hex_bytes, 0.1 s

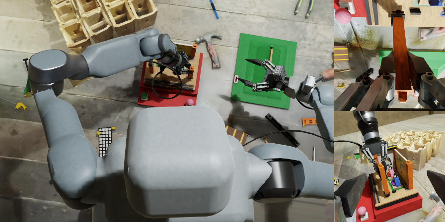R 276 1247 365, -90 19 40, 43 9 90, 80. L 96 1372 394, 49 87 -7, 12 1 99, 16. Camera 1544, 0 99 17, 100 0 0

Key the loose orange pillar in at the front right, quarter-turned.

8008008008008008003578017FA7FF800800800FFF
